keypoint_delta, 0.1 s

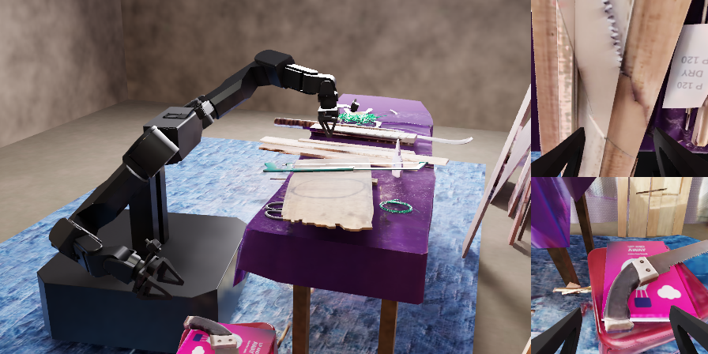R -238 804 1354, 90 37 -24, -25 -1 -97, 74. L 228 574 2031, 9 100 -3, -19 -1 -98, 59. Base. Camera 661, 0 34 94, 100 0 0

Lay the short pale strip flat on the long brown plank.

R500500500501500505499499496 L485500475497500506493500495 B500500500
